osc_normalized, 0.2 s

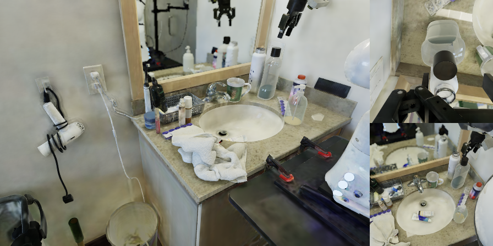R 569 -363 326, 19 1 -98, -16 99 -2, 73. Camera -100 629 505, 72 -46 -52, -54 -84 1

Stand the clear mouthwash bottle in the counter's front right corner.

[0.000, 0.002, 0.001, 0.000, 0.000, 0.000, -0.65]
